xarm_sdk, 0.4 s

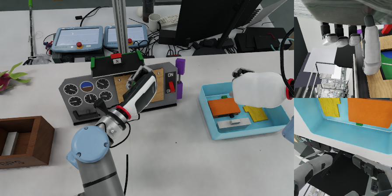R 612 -443 199, 62 -30 -72, 2 93 -37, 36, tips -6 79 237, -4 137 227, -24 81 150, -42 83 144, -64 89 139. L 685 -48 204, 93 13 -34, 15 -99 2, 27, tips 6 91 230, 2 140 223, 19 91 151, 38 92 152, 53 88 141. Camera 216 -44 794, 53 -4 -85, -6 -100 1
right.set_servo_cartesian([611.5, -443.1, 198.9, -152.5, 35.7, -164.2])
right.set_gripper_position(301)
right.move_thumb(-6.3, 78.6, 237.0)
right.move_index(-4.0, 136.6, 227.0)
right.move_middle(-23.6, 80.8, 149.6)
right.move_ring(-42.3, 83.3, 144.2)
right.move_little(-64.3, 88.5, 139.1)
left.set_servo_cartesian([685.5, -48.4, 204.4, 177.1, -69.9, 11.4])
left.set_gripper_position(245)
left.move_thumb(5.7, 91.3, 230.0)
left.move_index(1.9, 140.1, 222.9)
left.move_middle(18.5, 91.2, 151.4)
left.move_ring(37.6, 91.9, 151.8)
left.move_little(52.7, 88.3, 140.5)

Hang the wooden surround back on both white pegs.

right.set_gripper_position(372)
right.move_thumb(-6.3, 78.9, 236.9)
right.move_index(-4.1, 135.7, 226.8)
left.set_servo_cartesian([688.0, -47.4, 203.7, 177.3, -69.9, 11.2])
left.set_gripper_position(412)
left.move_thumb(5.1, 86.2, 231.7)
left.move_index(1.6, 142.4, 223.6)
left.move_middle(18.5, 91.2, 151.3)
